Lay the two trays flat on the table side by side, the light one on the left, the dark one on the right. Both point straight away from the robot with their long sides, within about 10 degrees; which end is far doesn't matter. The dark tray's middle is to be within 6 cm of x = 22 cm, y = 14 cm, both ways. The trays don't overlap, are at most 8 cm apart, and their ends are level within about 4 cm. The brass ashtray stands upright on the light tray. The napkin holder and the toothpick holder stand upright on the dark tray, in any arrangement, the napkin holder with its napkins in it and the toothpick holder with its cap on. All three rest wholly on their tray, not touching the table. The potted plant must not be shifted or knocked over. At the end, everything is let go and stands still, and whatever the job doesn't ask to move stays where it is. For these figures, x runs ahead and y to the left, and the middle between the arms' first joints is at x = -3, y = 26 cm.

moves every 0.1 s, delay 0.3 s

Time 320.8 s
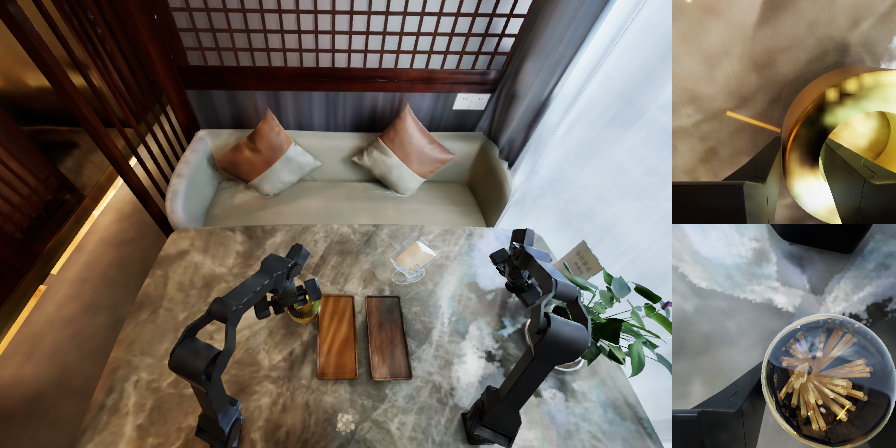C551 R651709359545588513528500404041 L473709334501600501595499532020

L530499477500512500490
L523499481500510500490
L516499486500507500490
L509499492500504499490
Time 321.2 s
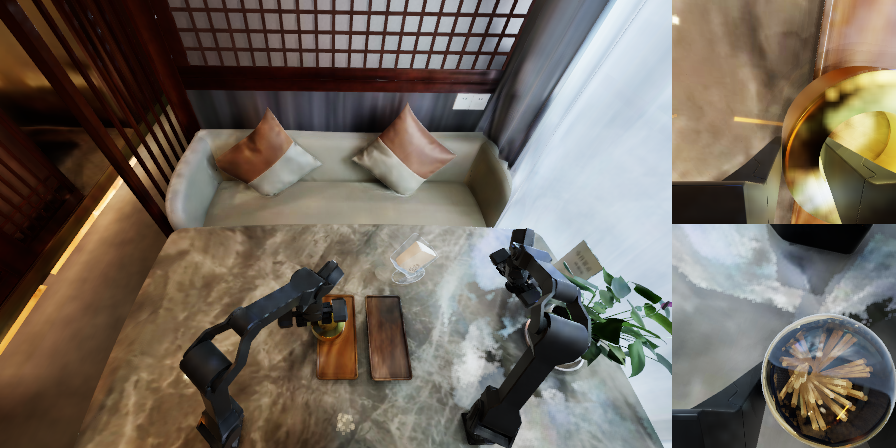C551 R651709359545588513528500404041 L490709323501600501600499509020

L504500497
hold
hold
hold
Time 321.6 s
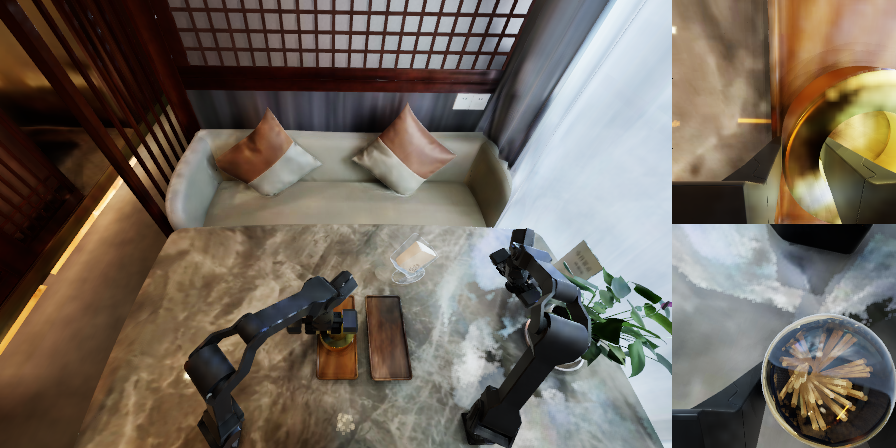C551 R651709359545588513528500404041 L496709319501600501600499501020

hold
R495499501500498500490
R480498505500491501490
R460495508499482502490
R440493510498474502490
R424493508497466502490
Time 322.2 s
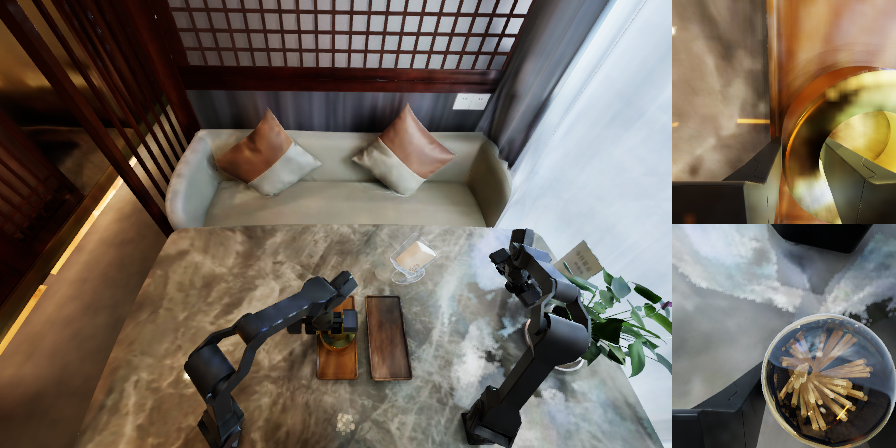C551 R650708359545588514529500404041 L496709319502600501600498501020

R410492501497459502490
R400492492497454502490
R396494480498450501490
R396495467499447501490
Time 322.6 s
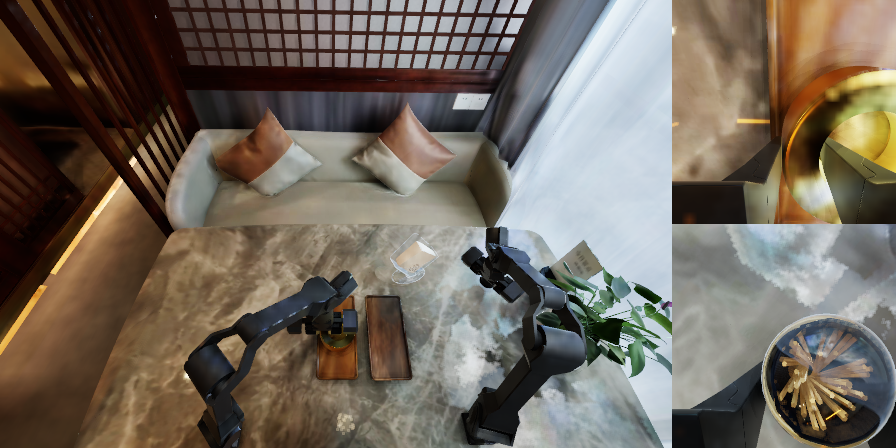C551 R625705362534590527563499423041 L496709319502600501600498501020

R401498454500446500490
R408500443501445500490
R420503436502446500490
R433505432502448501490
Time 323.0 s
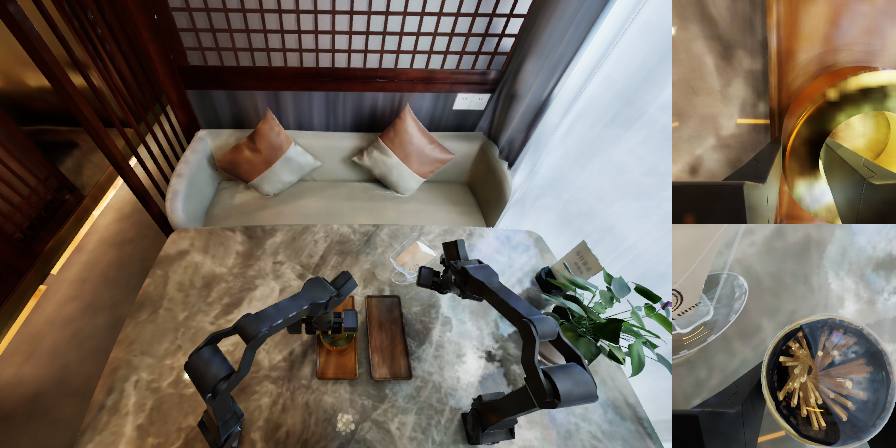C551 R584702351507592540598500482041 L496709319502600501600498501020

R446507431503451501490
R458508434503456501490
R470508441504461501490
R480507452503469502490
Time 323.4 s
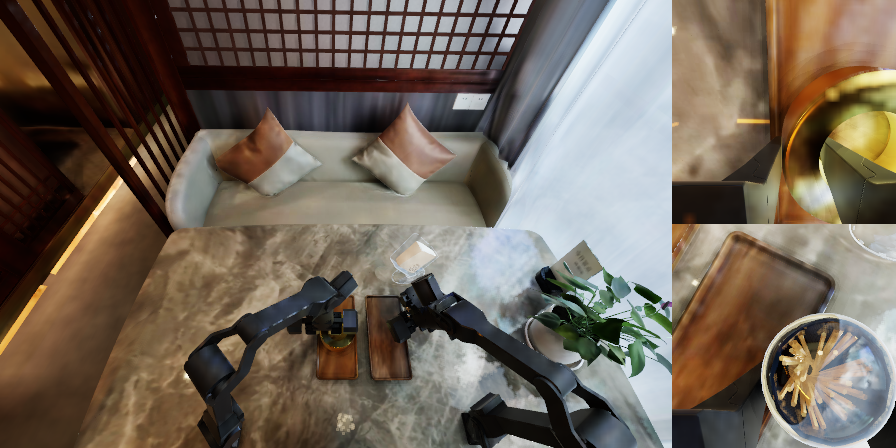C551 R554703325476591535585501553041 L496709319502600501600498501020

R487506464502477501490
R493503479501486501490
R497501492501494501490
hold
